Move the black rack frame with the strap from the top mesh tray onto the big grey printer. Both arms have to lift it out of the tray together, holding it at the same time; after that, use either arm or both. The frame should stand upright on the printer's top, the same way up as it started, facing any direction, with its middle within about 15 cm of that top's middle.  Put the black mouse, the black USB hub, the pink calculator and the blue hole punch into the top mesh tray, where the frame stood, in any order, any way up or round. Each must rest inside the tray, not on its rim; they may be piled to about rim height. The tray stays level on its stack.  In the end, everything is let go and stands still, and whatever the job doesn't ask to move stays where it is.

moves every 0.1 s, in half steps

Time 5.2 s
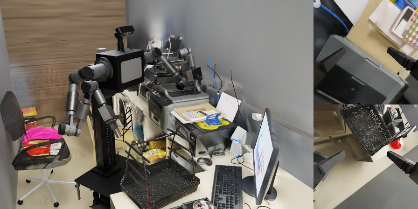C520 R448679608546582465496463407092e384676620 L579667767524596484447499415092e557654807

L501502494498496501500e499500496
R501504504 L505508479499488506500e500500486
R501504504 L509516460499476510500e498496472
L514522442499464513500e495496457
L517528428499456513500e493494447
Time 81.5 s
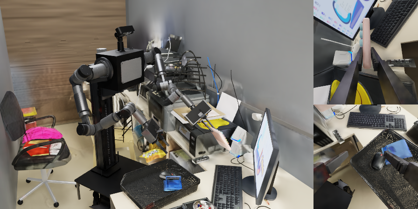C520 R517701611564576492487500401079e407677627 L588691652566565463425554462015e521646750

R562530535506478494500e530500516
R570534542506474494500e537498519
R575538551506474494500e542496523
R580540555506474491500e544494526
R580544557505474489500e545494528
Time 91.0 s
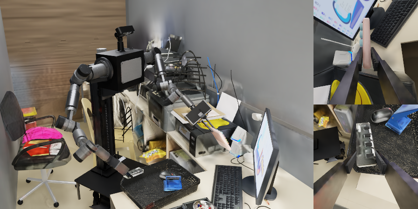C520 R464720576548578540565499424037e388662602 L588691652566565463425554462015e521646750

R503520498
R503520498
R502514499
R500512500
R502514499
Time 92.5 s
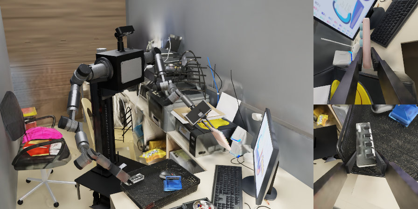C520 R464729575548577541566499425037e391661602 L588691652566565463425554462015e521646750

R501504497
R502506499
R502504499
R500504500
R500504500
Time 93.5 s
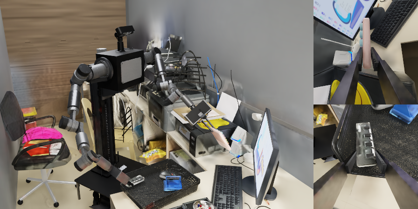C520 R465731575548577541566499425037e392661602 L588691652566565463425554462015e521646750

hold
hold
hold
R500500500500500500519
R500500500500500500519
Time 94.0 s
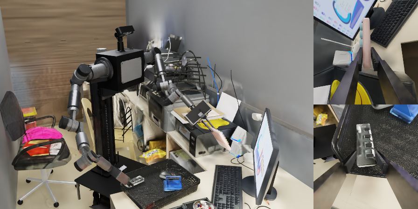C520 R465731575548577541566499425046e392661602 L588691652566565463425554462015e521646750

R500500500500500500516
hold
hold
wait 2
R493482493
R487464487
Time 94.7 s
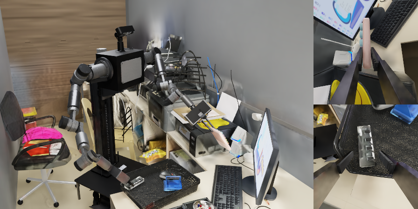C520 R464730574548578542566499425055e392661601 L588691652566565463425554462015e521646750

R484458484
R486456486498502501500
R487444487
R488432489
R488426489
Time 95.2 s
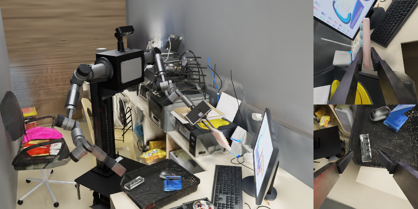C520 R460715571547578541566499425055e388658599 L588691652566565463425554462015e521646750

R488424489
R493456493
R498488497
hold
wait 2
L496500498e500500500
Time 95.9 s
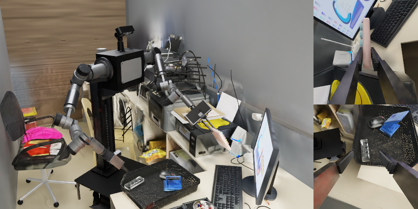C520 R459706569548578540566498425055e387656597 L587691652566565463425554462015e521646750

L486496493503508498490e497504502
L468490485507516496490e493512504
L452486479508524494490e489516505
L434482474512530492490e486520507
L421480471513536491490e484524508
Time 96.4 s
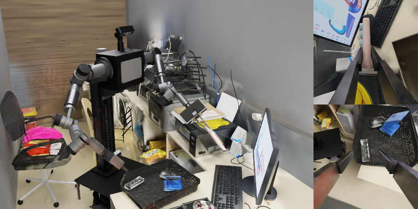C520 R459706569548578540566498425055e387656597 L576687648561565455422561482015e519649751

L406478472512542489490e481528511
L396474474511546488490e480532513
L386472478512548485490e477530513
L379470485512550485490e475528512
L375468490510552483490e475528512
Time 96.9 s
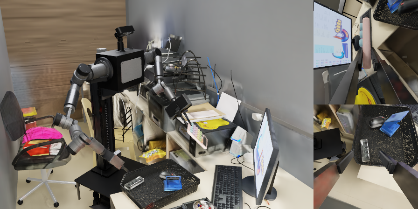C520 R459706569548578540566498425055e387656597 L546679642546564438433571523015e513657754

L374466495508552483490e475526512
L379466502506550484490e475524512
L387468508504546485490e475522512
L397468511502542484490e477520513
L411470514501536487490e481518511
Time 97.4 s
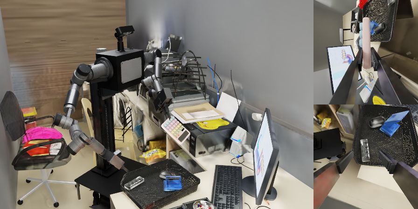C520 R459706569548578540566498425055e387656597 L517669643525561425461577550015e507662757

L428476515501530490490e484514508
L447482511497522492490e488512508
L468490507498512497490e493508504
L488496503e497502502
hold
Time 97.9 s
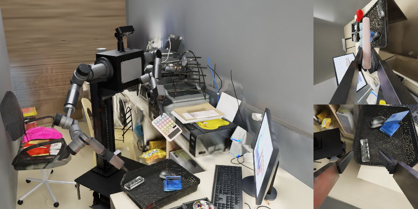C520 R459706569548578540566498425055e387656597 L507666645518560422472579554015e504664759

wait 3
R501500502e500500500
R506500506503502501500e501502502
R512500511507506500500e503506505
R517500515510510501500e503510508
R522500522513512501500e502512511
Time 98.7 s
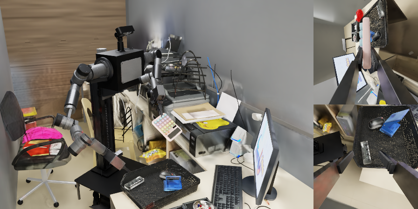C520 R461707572550576542561504421055e388657598 L507666645518560422472579554015e504664759

R528498527514514500500e503514512
R531498532517518500500e506518516
R535496537521520503500e507518517
R537496540524520503500e508518516
R539494544527520504500e509520518
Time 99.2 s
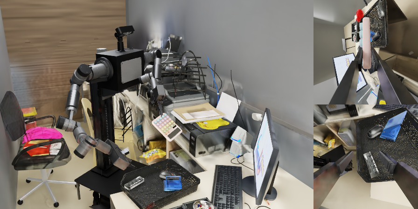C520 R470706581556569547546521414055e389662602 L507666645518560422472579554015e504664759

R540492545529522504500e509522520
R542490549532524505500e508524523
R542488551535526505500e506526527
R540486553538526506500e507526529
R538484554542524508500e508524530
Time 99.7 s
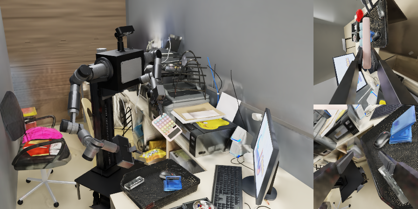C520 R481702594564556553523552418055e391668609 L507666645518560422472579554015e504664759

R536480553543524510500e507524532
R535478551544524509500e503526534
R533476553546524508500e503526537
R531476549548524511500e501526538
R527474547548522511500e503524537
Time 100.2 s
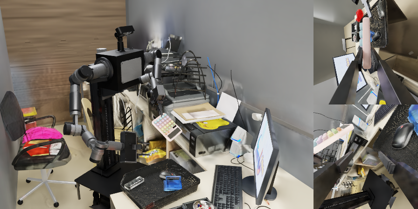C520 R490696607573538557500584445055e393674617 L507666645518560422472579554015e504664759

R525472544548520511500e503522537
R521470542549518513500e501520538
R518470538549516513500e501520538
R516470535548516511500e500518539
R513470530548516511500e497518538
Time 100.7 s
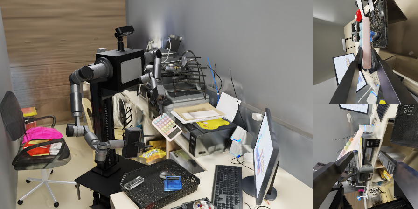C520 R495688616579520558483598490055e393679627 L507666645518560422472579554015e504664759

R511472527548512511500e498516537
R508472523544510509500e501514533
R505474518542510508500e498512533
R503476515540508509500e497512531
R502478513537506509500e497510528
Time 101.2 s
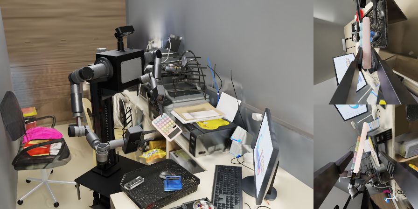C520 R497681622583504555475592531055e393682635 L507666645518560422472579554015e504664759

R502480511533506507500e498508526
R501484509528506505500e497508524
R500486507525504505500e498506518
R501488504519502504500e499504513
R499492503513502501500e499502510
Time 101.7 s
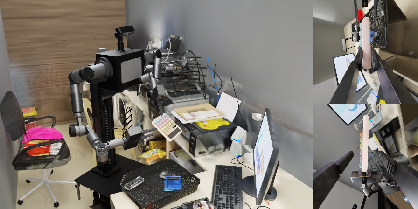C520 R497678623585496552473581551055e392684640 L507666645518560422472579554015e504664759

R498494501507502500500e500502507
Re499500503
hold
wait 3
R523502513e513500505
R563500540e537502519
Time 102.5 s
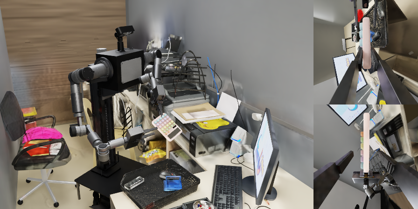C520 R500677625586494551473580554055e393684642 L507666645518560422472579554015e504664759

R570496547e542502523
R537496526e522500512
R509498506
hold
hold
hold
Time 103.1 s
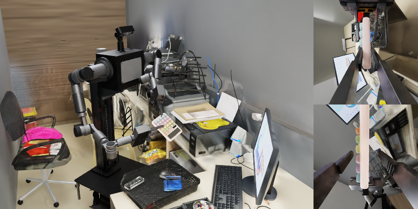C520 R507677631585493551473580554055e398685645 L507666645518560422472579554015e504664759

R500500500500500500460
R500500500500500500460
R500500500500500500460
R500500500500500500468
R500500500500500500481
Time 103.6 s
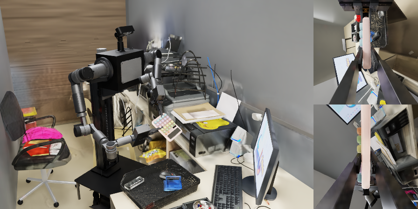C520 R507676630586493551474580555015e398685645 L507666645517560422473579555015e504664759

R500500500500500500485
R500500500500500500485
R500500500500500500485
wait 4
L500500500500500500530
L500500500500500500530
L500502500501502497523
L500502500501500497510
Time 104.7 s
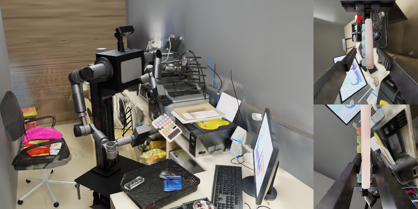C520 R507677631586494551473579554015e398685645 L507666645518559421472580554044e504664759

hold
hold
hold
L496482522
L491464547
L487458557
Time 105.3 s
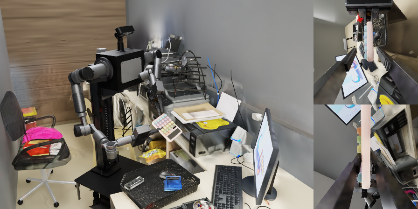C520 R507677631586494551473579554015e398685645 L506660651518559421473580553044e504665759

L487460557e478506500
L494478531e478504500
L497496507
hold
hold
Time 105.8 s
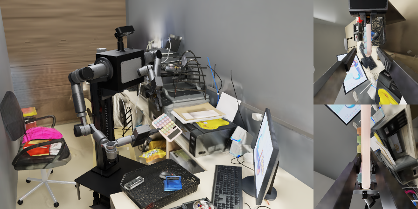C520 R507677631586494551473579554015e397684644 L505656656518559421473580553044e502665759

hold
R497508492493500504490e497498488
R493528468471500515490e490492461
R485550431446500527490e483482427
R471564385427504535490e473470402
R453564337415510542490e462458390
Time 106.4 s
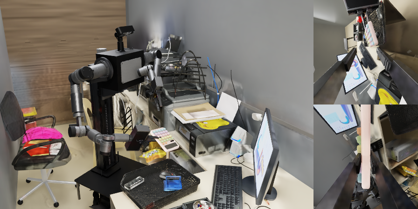C520 R502689612583535544454587518015e393680629 L505656656518559421473580553044e501665759

R432550298410516546490e455448390
R413522277413520542490e452442400
R406494288424522537490e454442418
R417476327441520530490e461450439
R446478394465512519490e477468462
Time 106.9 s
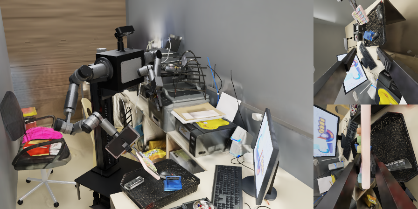C520 R482691563567574493427564476015e383667608 L505656656518559421473580553044e501665759

R479488458487504506490e491488487
R496498491
hold
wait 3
R514534500e503512512
R542610508e514534539
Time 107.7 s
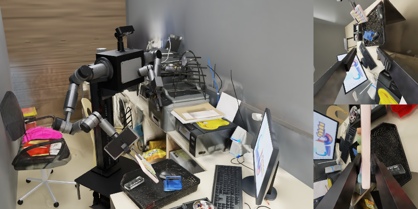C520 R483695560567574490426563474015e383667608 L505656656518559421473580553044e501665759

R552672523e520550561
R536650529e515542555
R515568519e505518525
R503514505
hold
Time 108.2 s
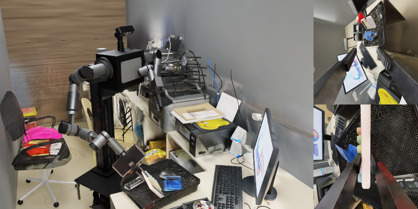C520 R489719564566575490426562475015e385674616 L505656656518559421473580553044e501665759

hold
hold
R500500500498500501540
R500500500498500501540
R500500500500500500540
R500500500500500500540
